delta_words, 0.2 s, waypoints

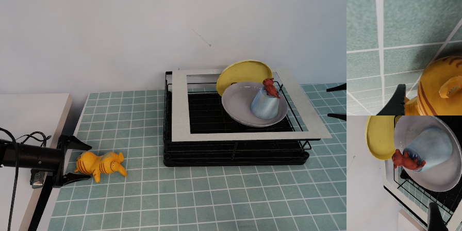R 316 307 300, -42 65 63, 3 70 -71, 43. L -282 541 309, 68 69 24, -16 -19 97, 82. Camera 577, -3 74 67, 100 4 0

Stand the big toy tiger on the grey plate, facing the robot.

R right 0 open 1 L right 3 down 4 away 1 tipaway 0 close 4
